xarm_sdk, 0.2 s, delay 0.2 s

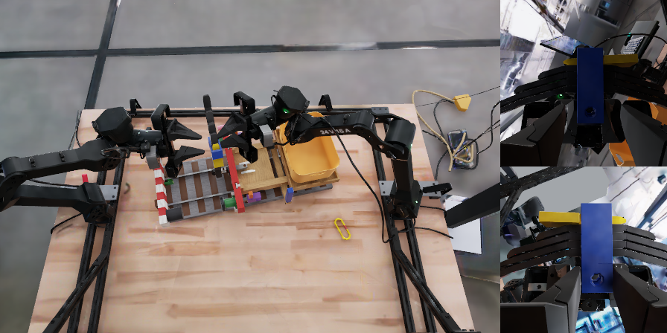R 87 67 316, -55 81 21, 41 4 91, 22. L 76 119 319, -13 -99 9, -41 -4 -91, 39. Camera -315 -10 1017, 43 1 -90, -1 -100 -1
right.set_servo_cartesian([86.7, 66.5, 316.2, 76.7, -20.8, -140.8])
right.set_gripper_position(230)
left.set_servo_cartesian([75.8, 118.8, 318.8, -84.1, -23.4, 170.3])
left.set_gripper_position(416)

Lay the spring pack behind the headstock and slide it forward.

right.set_servo_cartesian([86.7, 66.5, 316.3, 76.7, -20.9, -140.8])
right.set_gripper_position(0)
left.set_servo_cartesian([74.7, 110.8, 320.4, -83.9, -23.4, 170.3])
left.set_gripper_position(421)
